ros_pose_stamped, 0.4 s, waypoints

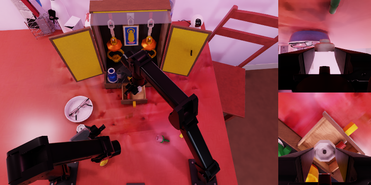R 379 -15 87, 1 2 -100, -75 66 0, 40. L 179 238 58, 63 58 -51, -68 74 0, 40. Camera -5 -4 861, 43 -2 -90, 0 -100 2
right_pose: {position: {x: 0.3785, y: -0.0146, z: 0.0866}, orientation: {x: -0.411, y: 0.912, z: 0.005, w: 0.010}}
right_gripper: {position: 0.0397}
left_pose: {position: {x: 0.1788, y: 0.2382, z: 0.0583}, orientation: {x: -0.314, y: 0.810, z: 0.180, w: 0.462}}
left_gripper: {position: 0.0396}

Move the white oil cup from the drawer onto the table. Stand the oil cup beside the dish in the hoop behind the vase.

right_pose: {position: {x: 0.3753, y: -0.0178, z: 0.0826}, orientation: {x: -0.411, y: 0.912, z: -0.001, w: -0.003}}
right_gripper: {position: 0.0000}
left_pose: {position: {x: 0.1810, y: 0.2365, z: 0.0598}, orientation: {x: -0.313, y: 0.809, z: 0.176, w: 0.466}}
left_gripper: {position: 0.0000}
